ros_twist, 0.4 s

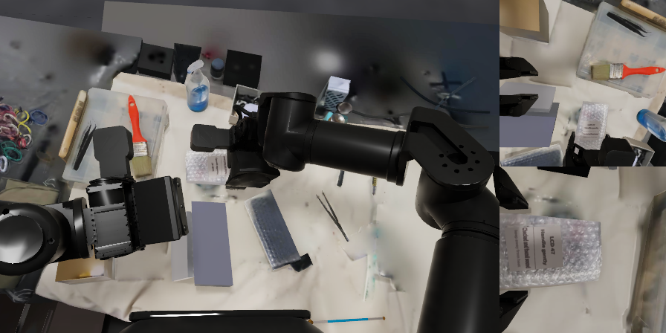R 449 -65 3, 0 25 -97, 100 0 0, 99. L 297 95 171, 25 -9 -97, 13 -98 12, 25. Camera 150 6 846, 33 -14 -93, -4 -99 13

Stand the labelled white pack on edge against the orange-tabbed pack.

right_twist: {linear: {x: 0.002, y: 0.001, z: 0.003}, angular: {x: 0.00, y: -0.01, z: -0.01}}
right_gripper: {position: 0.037}
left_twist: {linear: {x: 0.023, y: 0.071, z: 0.049}, angular: {x: -0.24, y: -0.06, z: 0.17}}
left_gripper: {position: 0.057}
